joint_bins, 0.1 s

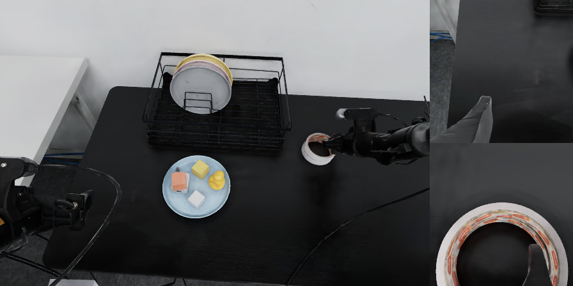R joints -4 123 -52 -21 -15 14, 440 -307 60, 63 5 -78, 7 -100 -1, 35. L joints 5 29 -24 -5 49 6, 169 295 259, 64 -2 -77, -3 -100 0, 98. Camera 12 26 671, 56 2 -83, 4 -100 0

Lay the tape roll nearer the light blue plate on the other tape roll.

128 111 141 117 130 139 191 128 128 128 128 128 128 254
